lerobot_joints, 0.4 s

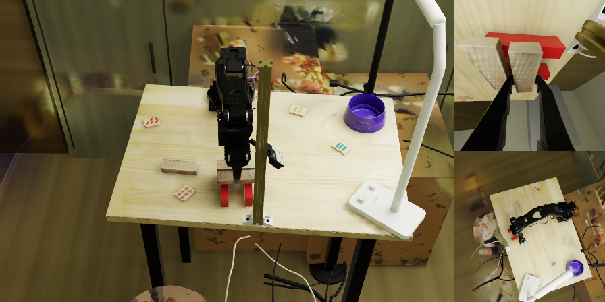R joints -4 32 -32 90 2, 254 17 55, -1 -1 -100, 100 6 -1, 24. Camera 1051 28 991, -67 -2 -74, -3 100 -1
{"j1.pos": -4.0, "j2.pos": 32.3, "j3.pos": -32.4, "j4.pos": 90.4, "j5.pos": 2.1, "grip.pos": 21}

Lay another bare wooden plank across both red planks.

{"j1.pos": -3.2, "j2.pos": 31.8, "j3.pos": -30.3, "j4.pos": 88.2, "j5.pos": 2.6, "grip.pos": 16}
